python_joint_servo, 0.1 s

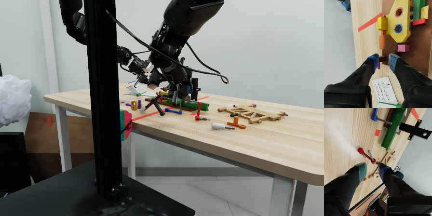R joints -10 55 -58 110 -47 5 -45, 204 -164 89, 73 4 -68, 64 29 71, 20. L joints -36 -35 64 55 23 -12 -18, 392 117 80, 57 -54 -61, -69 8 -72, 19. Camera -400 -547 230, 75 61 -25, 63 -77 0
right.servo_j([-0.179, 0.954, -1.017, 1.921, -0.823, 0.087, -0.793])
right.gripper.move(0.020)
left.servo_j([-0.633, -0.619, 1.124, 0.958, 0.399, -0.204, -0.313])
left.gripper.move(0.019)

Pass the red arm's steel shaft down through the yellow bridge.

right.servo_j([-0.179, 0.915, -1.063, 1.878, -0.961, 0.131, -0.863])
right.gripper.move(0.019)
left.gripper.move(0.018)
